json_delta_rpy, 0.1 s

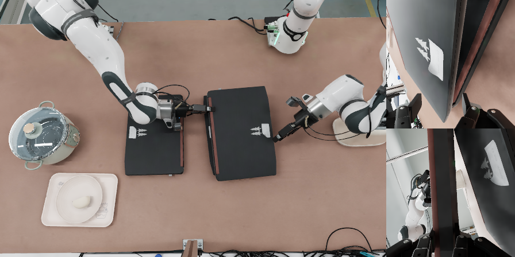R 433 101 124, 2 100 -2, -29 -1 -96, 28. L 566 374 103, 41 -63 -67, -31 59 -75, 65. Camera 854 30 1052, -34 -1 -94, 1 100 -2

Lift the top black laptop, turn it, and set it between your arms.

{"right": {"grip": 0.00}, "left": {"position": {"x": -0.2, "y": 0.0, "z": -0.5}, "rotation": {"roll": 0.0, "pitch": 0.0, "yaw": 0.1}, "grip": 0.72}}
